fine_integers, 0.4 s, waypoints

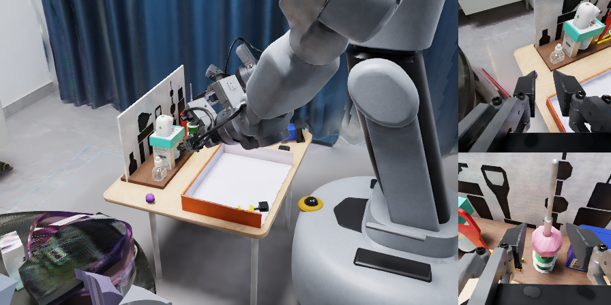R 552 -120 118, 84 23 -50, 26 -96 0, 46. L 386 270 213, 75 -34 -57, -41 -91 0, 22. Camera -54 1102 756, 32 -80 -51, -93 -36 -1
55162,-11982,11824,-25810,-3424,-14985,4611,38561,27048,21320,25617,-5502,13469,2234

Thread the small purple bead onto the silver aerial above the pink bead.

54535,-12276,12251,-25835,-3405,-14966,4749,38925,26903,20623,25799,-6393,13250,4952
